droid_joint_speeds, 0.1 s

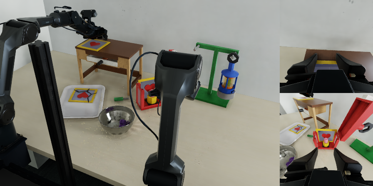R joints 10 101 -49 -77 -35 51, 407 -130 135, 58 62 -53, 73 -69 -1, 49. L joints 1 119 -103 -15 28 7, 596 279 218, 78 -10 -62, -1 -99 15, 59. Camera -442 -448 706, 75 37 -54, 44 -90 0

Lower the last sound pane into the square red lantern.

[0.00, 0.00, 0.00, 0.00, 0.00, 0.00, 0.50, -0.02, 0.04, -0.06, -0.16, 0.04, 0.24, 0.40]
